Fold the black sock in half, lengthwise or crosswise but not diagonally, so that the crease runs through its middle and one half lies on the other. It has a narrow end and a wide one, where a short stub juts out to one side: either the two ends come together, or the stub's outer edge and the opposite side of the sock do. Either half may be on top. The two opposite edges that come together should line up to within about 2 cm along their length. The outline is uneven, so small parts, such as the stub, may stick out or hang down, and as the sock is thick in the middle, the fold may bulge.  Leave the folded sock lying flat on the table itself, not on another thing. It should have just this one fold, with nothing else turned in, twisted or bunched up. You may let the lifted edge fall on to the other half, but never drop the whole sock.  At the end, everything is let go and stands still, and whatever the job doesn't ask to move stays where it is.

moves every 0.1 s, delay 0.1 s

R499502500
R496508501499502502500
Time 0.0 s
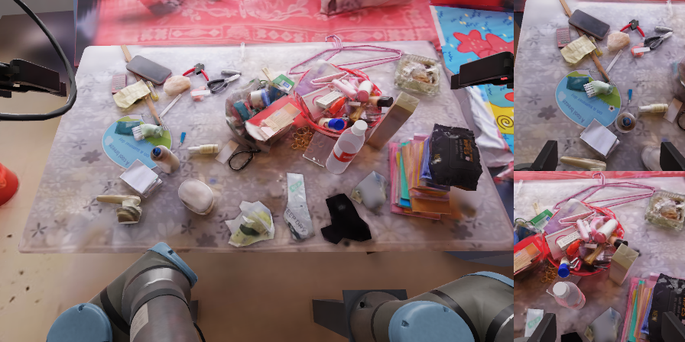C565 R591585328496586550600502504088 L413590326503588547600496501087

R491517502498505504500
R486527504496508506500
R481537504494510507500
R478545503493513508500
R475551500492515510500
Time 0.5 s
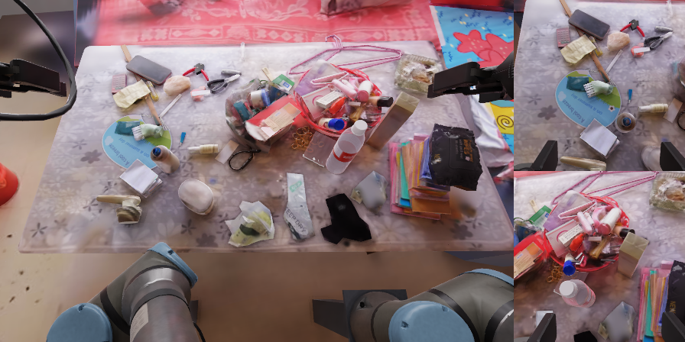C565 R585597329494589545599511491088 L413590326503588547600496501087

R474556497492517510500
R474560494491518510500
R473563491490519509500
R474565487489520509500
R476566483489520508500
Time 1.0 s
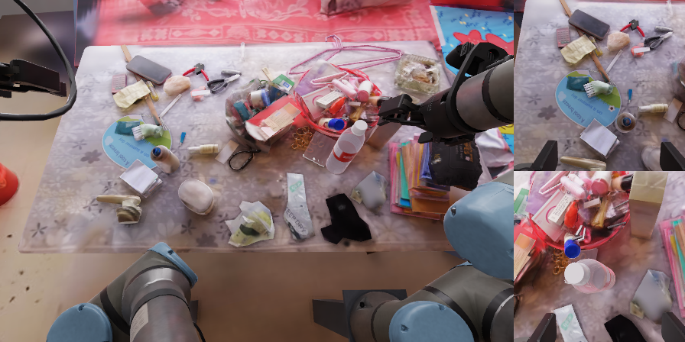C565 R574621327492593535591521465088 L413590326503588547600496501087

R479565480489521507500
R482563477490521506500
R484559475490521505500
R488555474491519504500
R491550475491518503500
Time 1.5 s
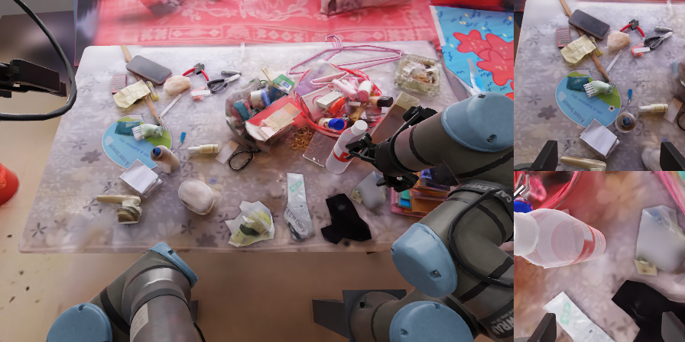C565 R565652316492597521570521432088 L413590326503588547600496501087

R494545475492516503500
R496537478493514502500
R497530481494511501500
R498522486496509500500
R499514491497506500500
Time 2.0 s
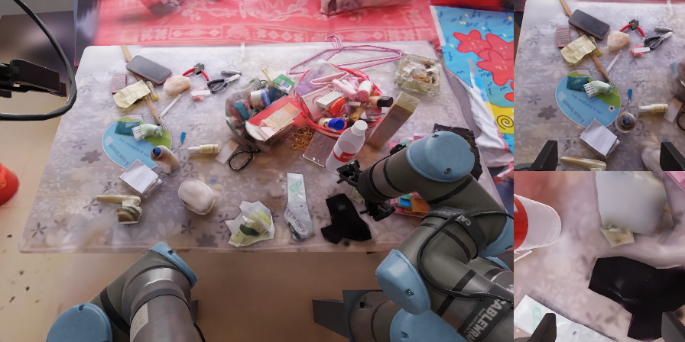C565 R564667307493599513555515418088 L413590326503588547600496501087

R500506496
hold
hold
hold
hold
R500505503501499500460
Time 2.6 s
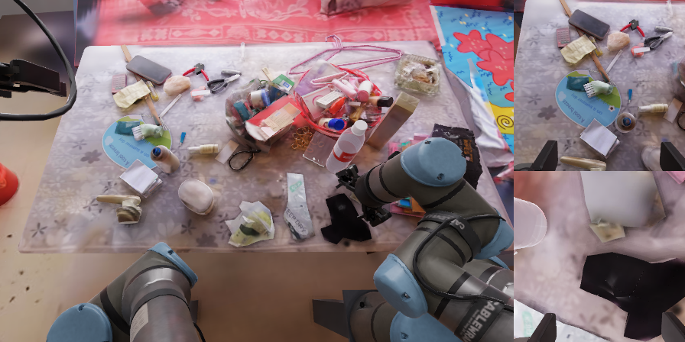C565 R563670305493599511552513415088 L413590326503588547600496501087

R501510507501499501460
R502514509501499501460
R502514509501500501460
R501514508501500500472
R501512507500500500483
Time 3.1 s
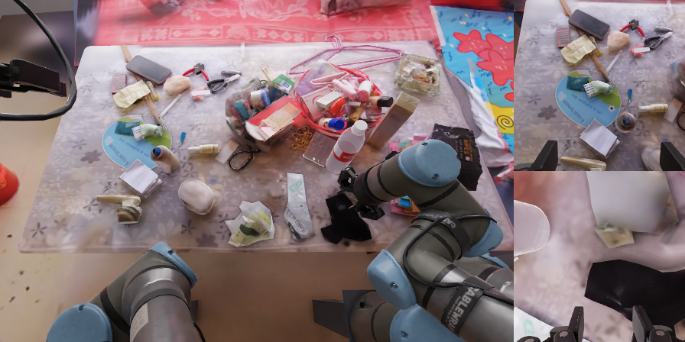C565 R564674308492599513552515416038 L413590326503588547600496501087

R502511507
R501511507500499500500
R501511507
R501510506501499500500
R502509506
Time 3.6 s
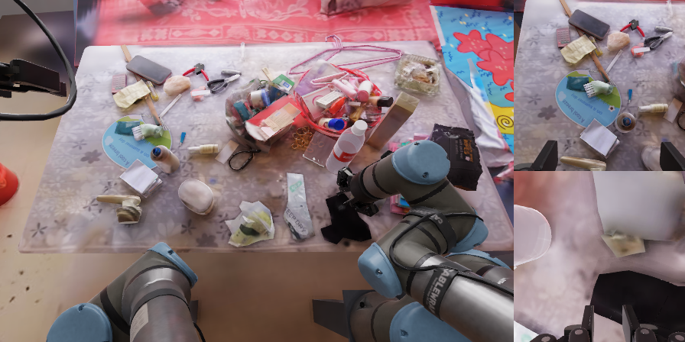C565 R564679312492599513553516416028 L413590326503588547600496501087

R501508505
R501508505
R500506504501500501500
R501506504
R500504502
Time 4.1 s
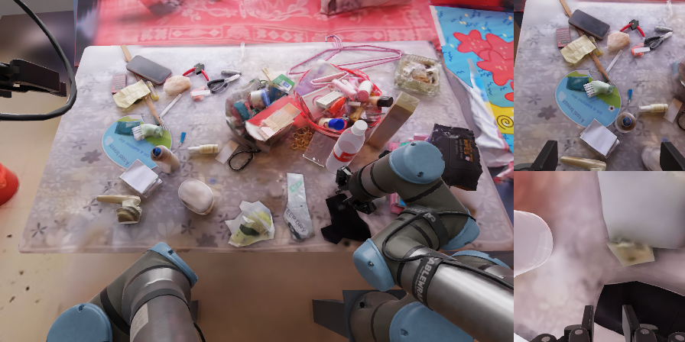C565 R565683314491598515552518417028 L413590326503588547600496501087

R500505502
R500504501
R500505501
R500504500
R500505501
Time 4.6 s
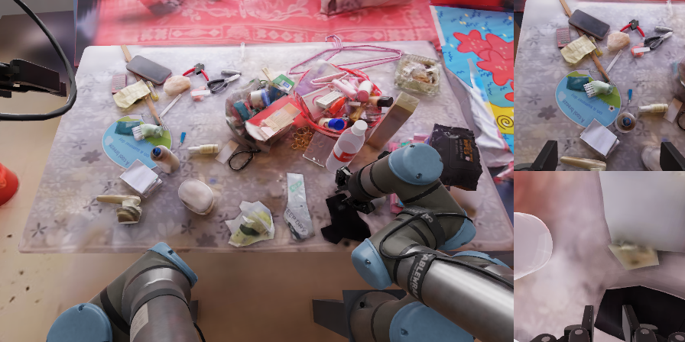C565 R565685315491598515552518417028 L413590326503588547600496501087

R500504501
R500504501
R500503500
R500503500
R500503500
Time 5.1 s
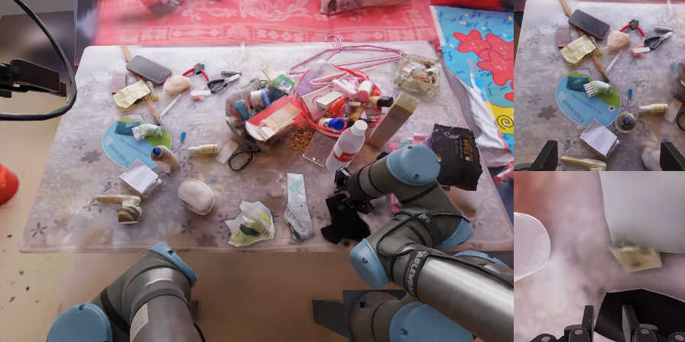C565 R565686315491598515552518417028 L413590326503588547600496501087

R500503501
R500503501
R500503501
R500502500
R500503500
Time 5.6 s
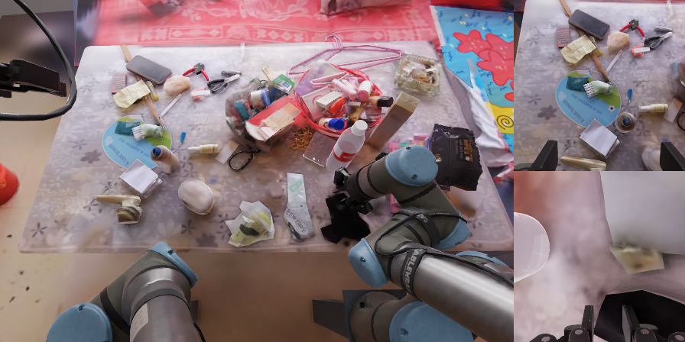C565 R564687315491598515552518417028 L413590326503588547600496501087

R500503500
R500503500
hold
hold
hold
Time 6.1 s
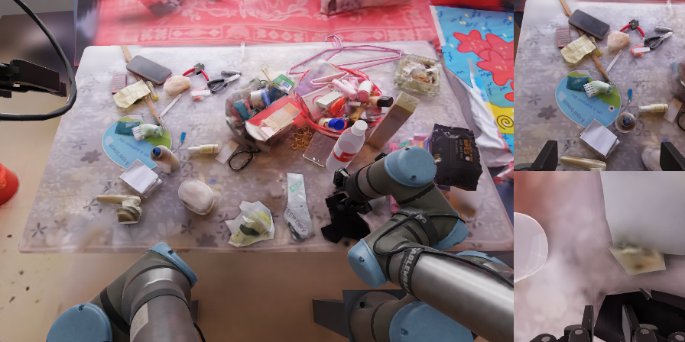C565 R564688315491598515552518417028 L413590326503588547600496501087

hold
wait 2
R500500500500499500472
R500500500500499500472
R500500500500500500473
R500500500500501500488
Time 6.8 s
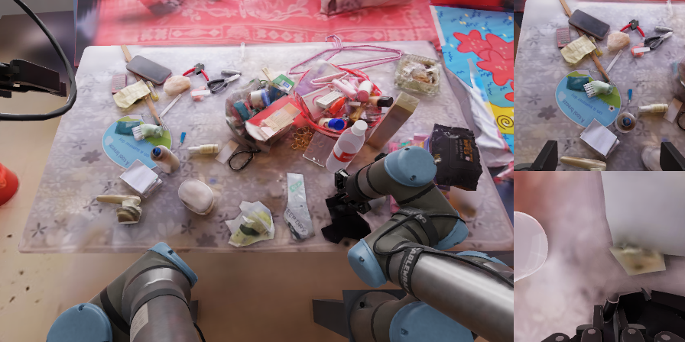C565 R565688315491598515553518417012 L413590326503588547600496501087

R500500500500500500488
R500500500500499500488
hold
hold
hold
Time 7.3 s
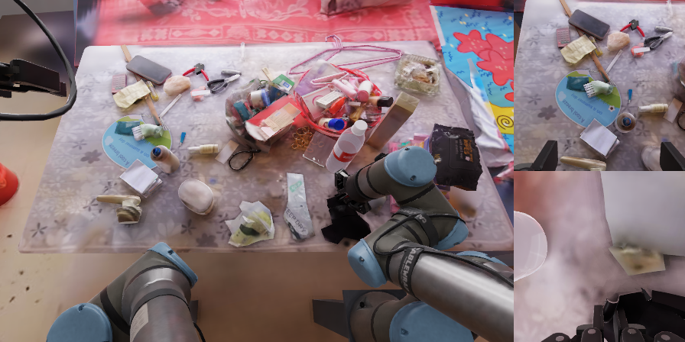C565 R565688315491598515553517417012 L413590326503588547600496501087

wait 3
R500494499500501500490
R500488498500502500490
R500486498
R500487497500502500490
R500487495500502500490
R499484494500503500490
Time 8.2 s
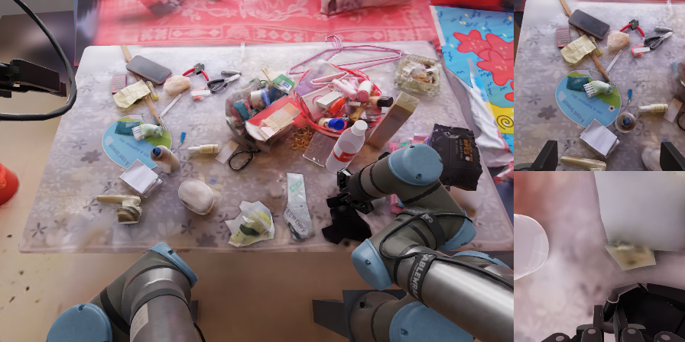C565 R565683314491599514550517415012 L413590326503588547600496501087

R499484494501503500490
R500484494
R500485494501502500490
R500490496
R499495499
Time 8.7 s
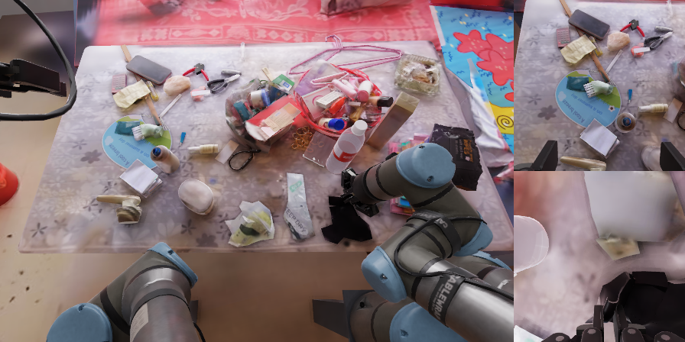C565 R565677311492599515548517414012 L413590326503588547600496501087

hold
hold
hold
R500497495499501500490
R501494490
R502492486
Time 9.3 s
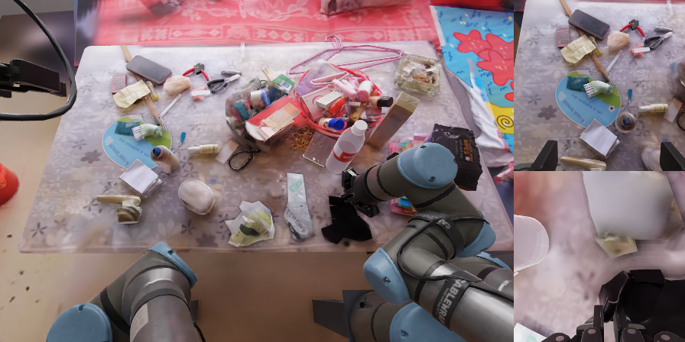C565 R565676310492599515547517413012 L413590326503588547600496501087

R502492485499500499490
R502493484
R502493484498501499490
R502492486
R502496490
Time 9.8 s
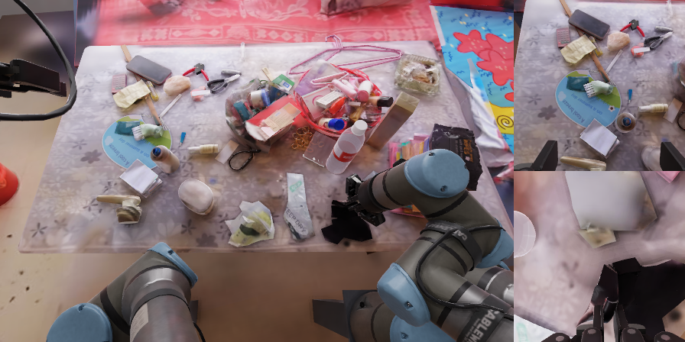C565 R566673303493599513546515413012 L413590326503588547600496501087

R501498489499500499490
R502502487498500498490
R502503483
R502503484498500499490
R502502485
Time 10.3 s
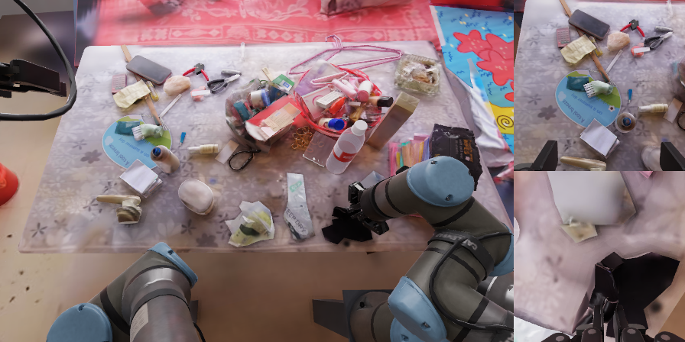C565 R567672297495599511546512412012 L413590326503588547600496501087

R502502486498500499490
R501502487
R501502489498500499490
R501502492
R502503493
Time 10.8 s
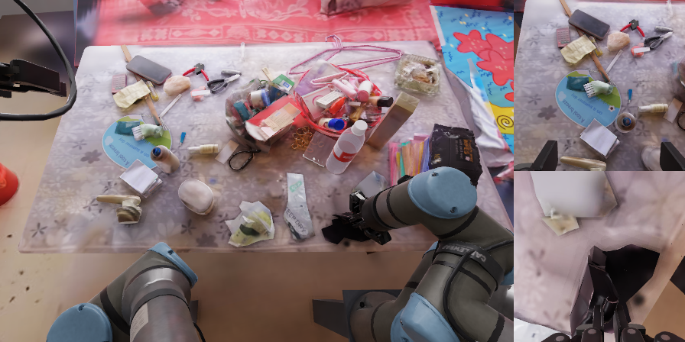C565 R567672292496600509546510412012 L413590326503588547600496501087

R501504494
R501505493
R501504494499500499490
R501504494
R502503495
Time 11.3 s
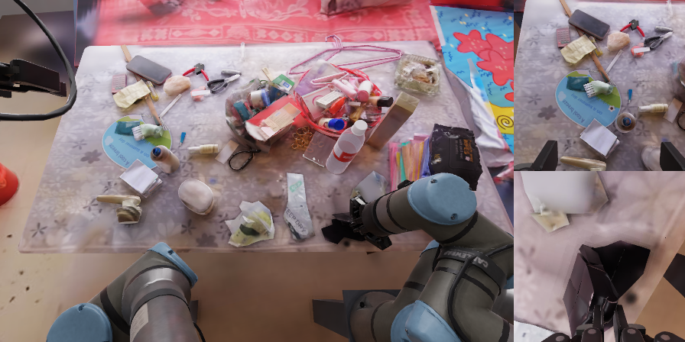C565 R567674289496600508546509412012 L413590326503588547600496501087

R501503495
R501503495
R501504496
R501503496499500500490
R501503497
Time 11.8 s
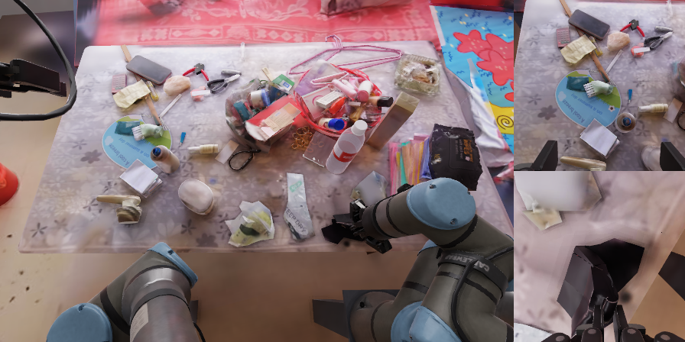C565 R568675288496600508546509412012 L413590326503588547600496501087

R501502496
R501502497
R501502497
R501503497
R501503497499500499490
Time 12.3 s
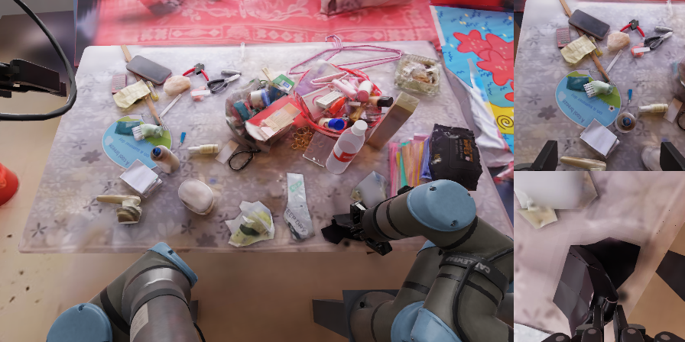C565 R568675287496600507546508412012 L413590326503588547600496501087

R501503497
R501502497
R500501497
R501502497
R501503497
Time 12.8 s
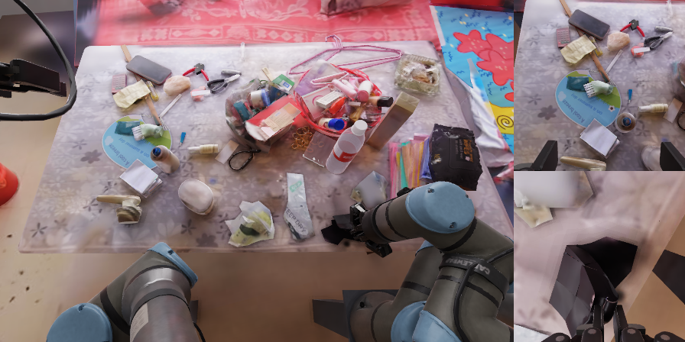C565 R568676285497600507546507412012 L413590326503588547600496501087

R501502498
hold
hold
hold
hold
R501500498500500500520
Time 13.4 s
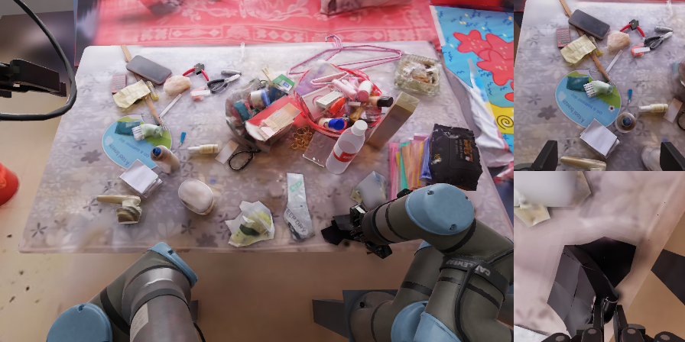C565 R568676285497600506546507412012 L413590326503588547600496501087

R501499496500500500520
R500493497499500500520
R500487498499500499511
R499482500
R500482500
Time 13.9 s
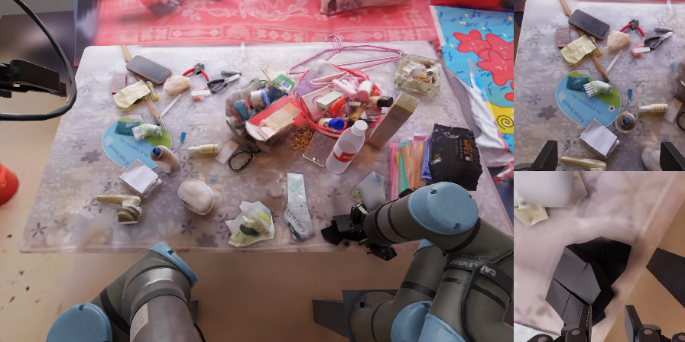C565 R568674284497600505546506412032 L413590326503588547600496501087

R499485501499500500500
R501485502
R502485503498500500500
R504483505
R504484505498500499500
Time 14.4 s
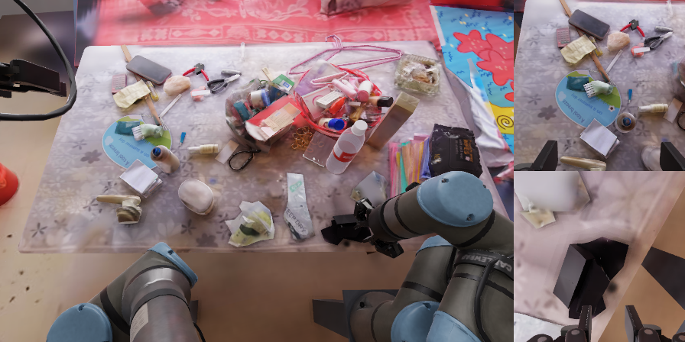C565 R569667285498600504547505412032 L413590326503588547600496501087

R504484505
R503484504
R503484505499500500500
R503484505
R502489503
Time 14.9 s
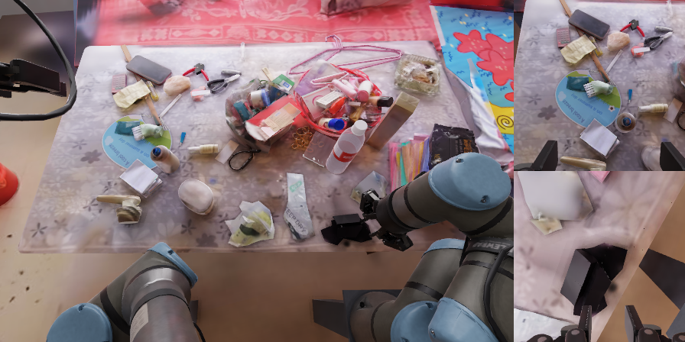C565 R570660287499600502547503412032 L413590326503588547600496501087

R501495501
hold
hold
hold
hold
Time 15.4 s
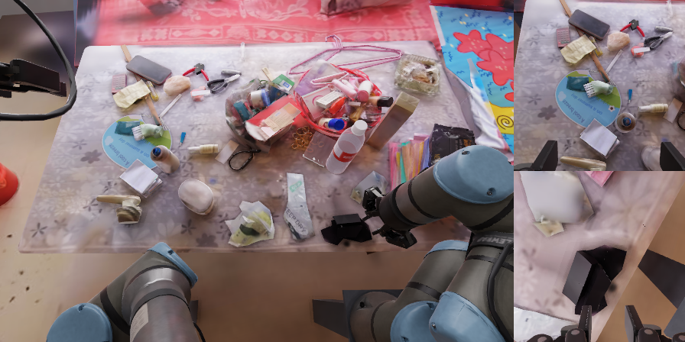C565 R571658287499600502547502412032 L413590326503588547600496501087

hold
hold
hold
hold
hold
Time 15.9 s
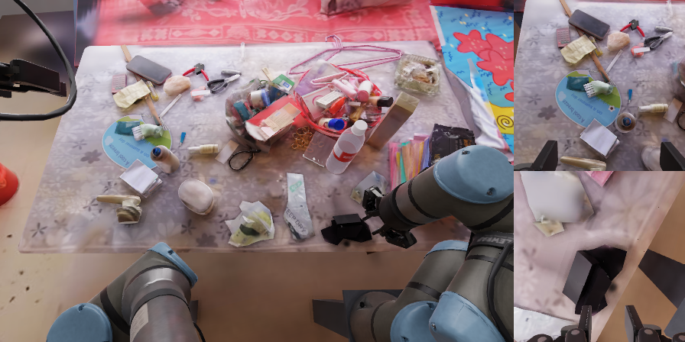C565 R571658287499600502547502412032 L413590326503588547600496501087

hold
hold
hold
hold
hold
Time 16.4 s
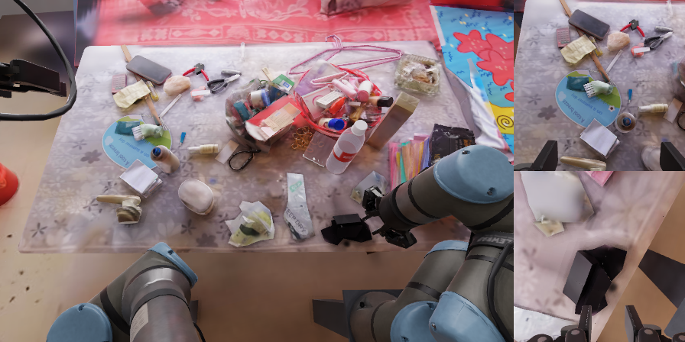C565 R571658287499600502547502412032 L413590326503588547600496501087

done
